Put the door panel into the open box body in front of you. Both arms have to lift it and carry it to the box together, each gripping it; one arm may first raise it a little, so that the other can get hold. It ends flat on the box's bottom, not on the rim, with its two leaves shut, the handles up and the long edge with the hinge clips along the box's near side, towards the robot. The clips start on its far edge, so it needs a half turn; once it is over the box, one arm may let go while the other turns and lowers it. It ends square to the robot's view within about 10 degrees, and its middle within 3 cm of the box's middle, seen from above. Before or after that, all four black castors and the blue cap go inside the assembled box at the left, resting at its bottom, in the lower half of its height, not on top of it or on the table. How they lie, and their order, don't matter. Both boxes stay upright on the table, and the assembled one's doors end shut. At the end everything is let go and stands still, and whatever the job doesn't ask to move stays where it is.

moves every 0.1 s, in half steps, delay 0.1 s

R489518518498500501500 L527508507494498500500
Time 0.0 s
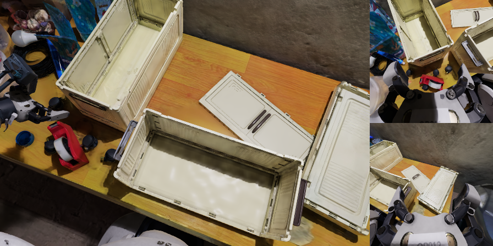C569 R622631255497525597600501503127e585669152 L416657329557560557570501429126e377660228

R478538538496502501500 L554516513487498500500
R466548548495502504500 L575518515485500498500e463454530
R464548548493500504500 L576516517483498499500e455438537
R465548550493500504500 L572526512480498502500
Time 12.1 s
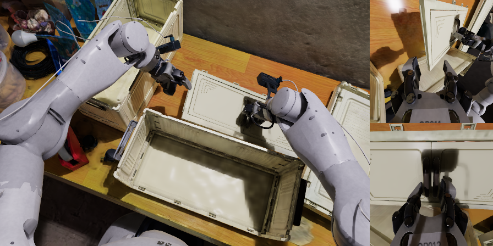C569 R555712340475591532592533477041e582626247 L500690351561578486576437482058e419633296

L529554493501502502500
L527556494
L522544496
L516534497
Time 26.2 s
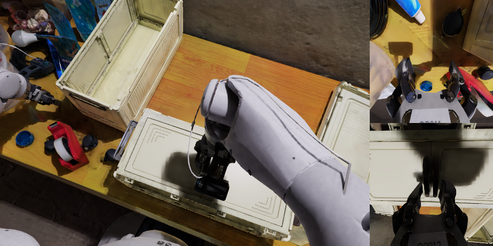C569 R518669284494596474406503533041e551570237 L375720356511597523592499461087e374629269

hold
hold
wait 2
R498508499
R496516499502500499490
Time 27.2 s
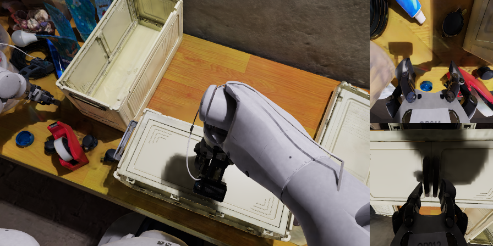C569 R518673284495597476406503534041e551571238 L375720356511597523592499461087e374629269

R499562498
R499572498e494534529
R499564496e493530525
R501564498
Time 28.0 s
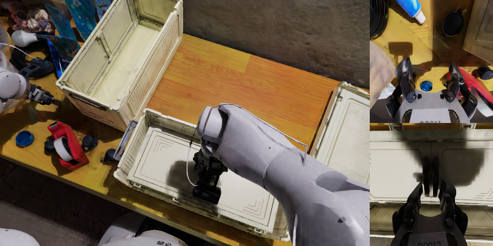C569 R518698284495597475406503534041e551584247 L375720356511597523592499461087e374629269

R499562504
R499576498e511562528
R499548498e514544519
R496546499
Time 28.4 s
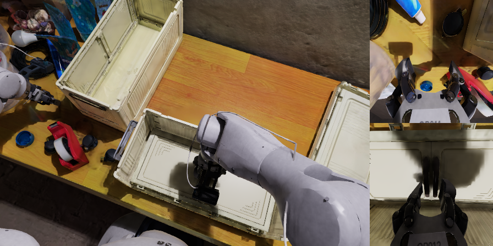C569 R519711284495597475406504534041e551593252 L375720356511597523592499461087e374629269

R495560504
R498556501
R499540498
R499530502
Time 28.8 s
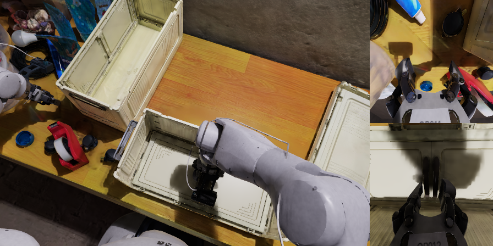C569 R518720284495597475406504534041e552600255 L375720356511597523592499461087e374629269

R501520502498500501516e510524505
R499508502498500501516e511516503
R499500502500500500514
hold
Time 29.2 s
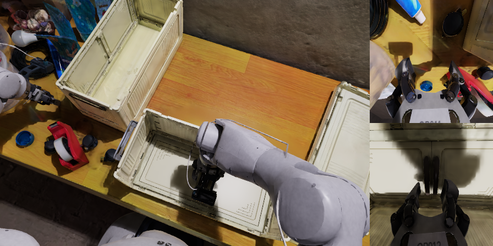C569 R518723284495596474406504534053e553604256 L375720356511597523592499461087e374629269

hold
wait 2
R499474498
R499446498
R498416501
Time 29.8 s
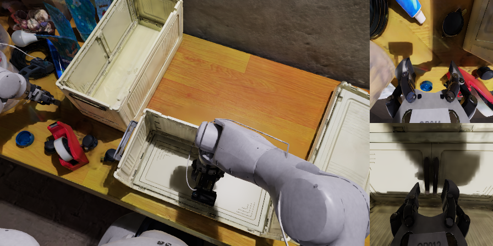C569 R518720284495596474406504533055e553601255 L375720356511597523592499461087e374629269

R498404501504500499500
R498398499
R497398497506500498500
R498400499506500498500
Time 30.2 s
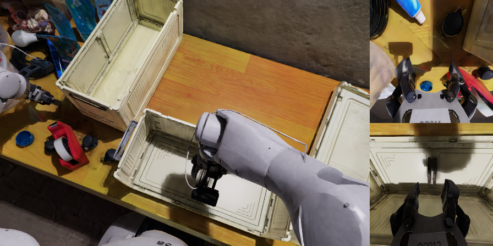C569 R518702283496597476406504533055e554588249 L375720356511597523592499461087e374629269

R497400497
R498400499506500498500e478428448
R498400499506500498500e471428444
R502398499505500496500
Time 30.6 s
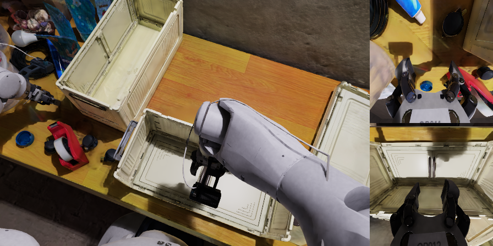C569 R517682282496597478406504534055e553575240 L375720356511597523592499461087e374629269

R502400499506500498500
R501438502
R501478502e489486484
Re490494495
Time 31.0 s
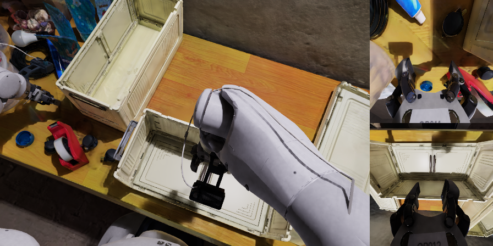C569 R517667282497598480406504533055e550566232 L375720356511597523592499461087e374629269

hold
hold
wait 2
L503500503499490498500
L508500506498482494500
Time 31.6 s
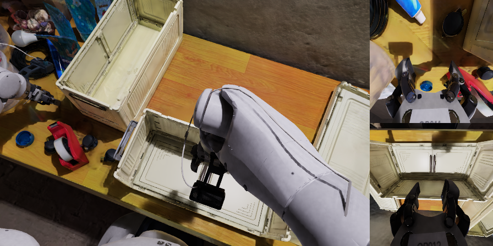C569 R517667282497598480406504534055e549566232 L375720356511597524592499462087e374629269

L514500506495472491500
L517498509495464489500
L520498511495462489500
L520498511495462489500
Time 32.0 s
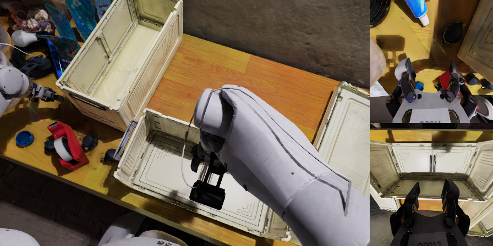C569 R517667282497598480406504534055e549566232 L377720358512596524598492483087e375630270

L519498509495464489500
L519496509495464489500
L519496509494462487500
L522498510494462487500
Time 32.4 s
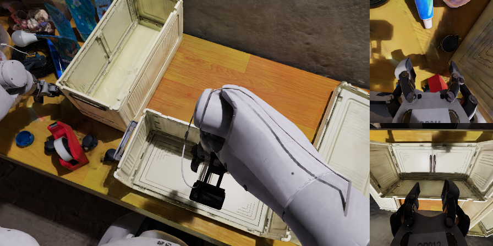C569 R517667282497598480406504534055e549566232 L381720360513596524598484511087e377632272

L520498511495462489500
L522498510494464487500
L522496510494464487500
L520496511494462487500
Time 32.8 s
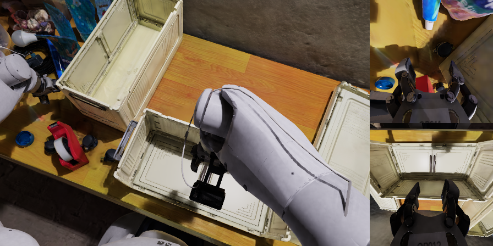C569 R517667282497598480406504534055e549566232 L385719362514596524590477538087e379634273

L522496512494462487495
L520496513497462489495e513522502
L520496513497462489500e513522500
L522498512496462487500
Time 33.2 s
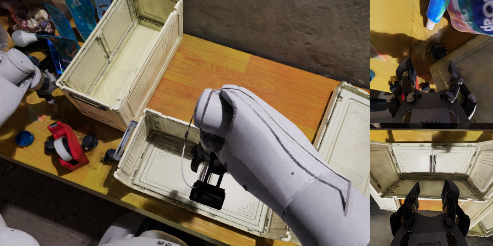C569 R517667282497598480406504534055e549566232 L388719364515596524574473562083e381637274

L520500511497466489500
L515500508497470490500
L512500505496476493500
L509500503499488496500
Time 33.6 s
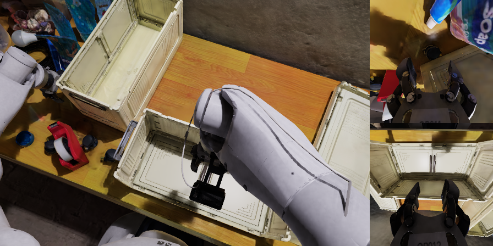C569 R517667282497598480406504534055e549566232 L391718366516595526555470578083e382639274

L510500505499488496500
L509500503498484494500
L512500505498480492500
L509500503496480493500
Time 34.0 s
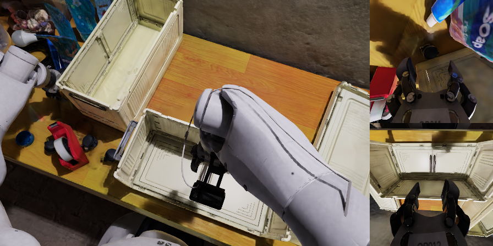C569 R517667282497598480406504534055e549566232 L393718367516595526547469583083e383641275

L509502502499490496500
L505500503
hold
hold
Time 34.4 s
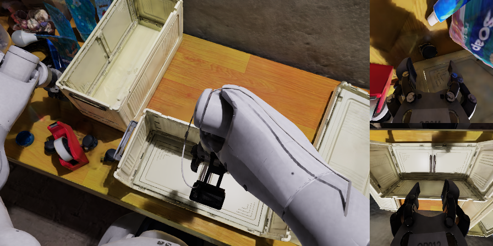C569 R517667282497598480406504534055e549566232 L394718368517595527539469586083e385642275

hold
L502522501498500501500
L502544501494500502500
L504556501
L507552504
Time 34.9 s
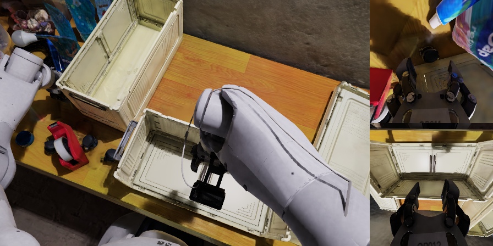C569 R517667282497598480406504534055e549566232 L394724368515596525540471587083e388643277

L507538502
L506524500
L502510501499500498460
L502504499499500498460
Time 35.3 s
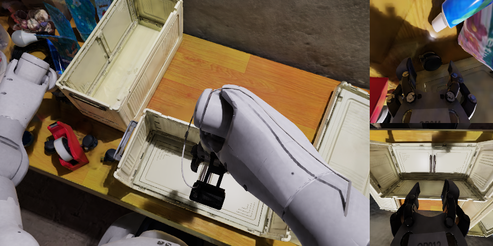C569 R517667282497598480406504534055e549566232 L394730369516596525540471587083e393645280

L504500499499500498460
L504500499499500498460
L503500497500500500460
L503500497500500500460
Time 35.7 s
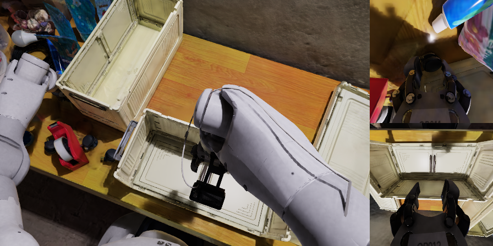C569 R517667282497598480406504534055e549566232 L394731369516596525539471587051e393645280

L500500500500500500460
L496476501501508502490
L499450502503518503490
L498416507506528505490
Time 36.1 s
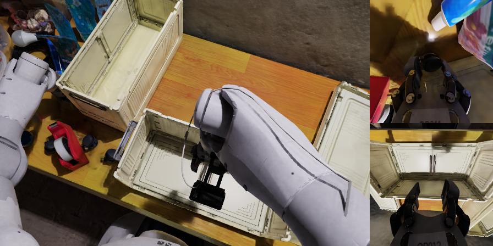C569 R517667282497598480406504534055e549566232 L394728369516596524543471586051e391644279

L500400506506534505490
L500390508508536506490
L502390506508536506490
L503390503506534507490
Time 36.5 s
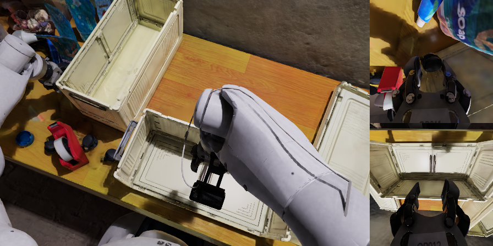C569 R517667282497598480406504534055e549566232 L394709370519595524562469572051e384635278

L505388503506532505490
L511388503506530505490
L513388500506528505490
L533396492506526505490
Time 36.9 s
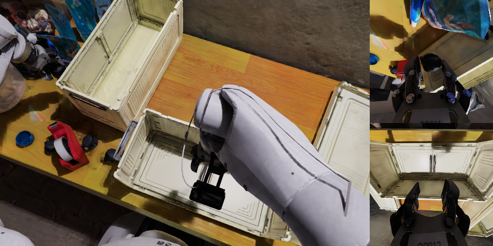C569 R517667282497598480406504534055e549566232 L394687370520595523577470556051e380626277

L547402488506524505490
L537444491502516501490
L514478498502506499490
L501500496
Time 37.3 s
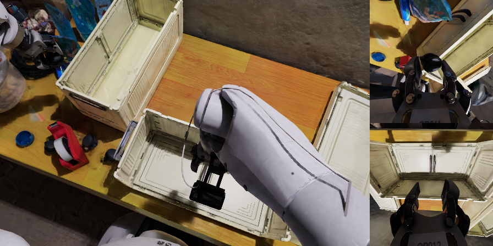C569 R517667282497598480406504534055e549566232 L400672369521595523584470544051e378620277

L501502496
L503502497
L501502498
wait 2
L522490491500506500490
L545480484501512502490
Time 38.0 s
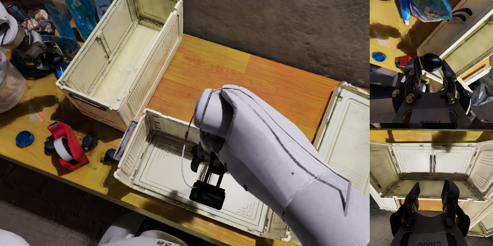C569 R517667282497598480406504534055e549566232 L400672368521595523585470544051e378620277

L565490480501518502490
L570502481501522502490
L567512480498520501490
L563528479496524501490e507496508
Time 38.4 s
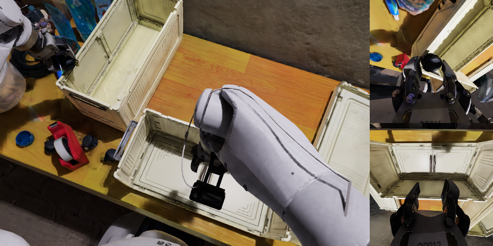C569 R517667282497598480406504534055e549566232 L412670364523595521590471533051e378620277

L559542480497526503490e509498510
L544540487499522504490
L543544489499524502490
L539556490499528502490
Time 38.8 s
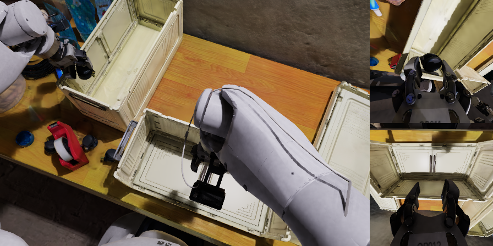C569 R517667282497598480406504534055e549566232 L423677360525596514594473518051e380621279

L531552491498522501490
L526552490496520501490
L526560490497524503490e519508515
L524556491497522503490e519506515
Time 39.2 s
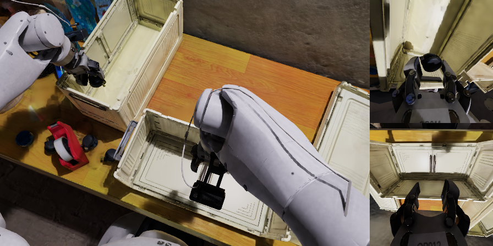C569 R517667282497598480406504534055e549566232 L430688358526596508596474502051e384625281

L518556490497520503490
L521560494498522501490
L521562487496522501490
L517564487494520502490
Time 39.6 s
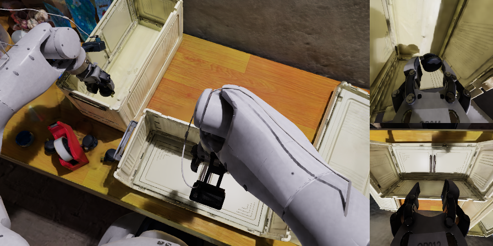C569 R517667282497598480406504534055e549566232 L434698356526597502596474488050e387627284

L517566487494520502490
L516568483494520502490
L513568481494520500490
L513570480492518500490
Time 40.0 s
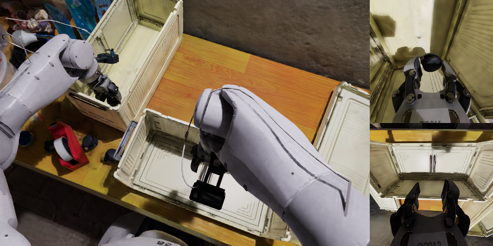C569 R517667282497598480406504534055e549566232 L438712352525597493593474473050e394632287

L511568480492516502490e538518514
L508552485494512502490e531510512
L502538491496510501490
L502516501500504500515
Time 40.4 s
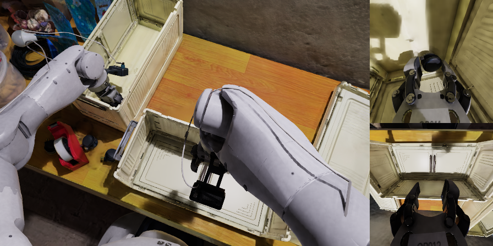C569 R517667282497598480406504534055e549566232 L440724348523596485589473464050e400636289

L503504503502500499515
L501500504502500499513
L501500502
L499472504
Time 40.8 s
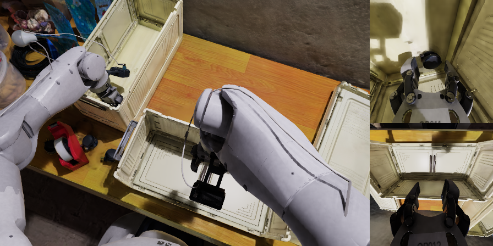C569 R517667282497598480406504534055e549566232 L440725348523596484589473463064e401636289

L497442505
L485408519509500503500e459446496
L478394530518502505500e449436490
L467388531523504508500
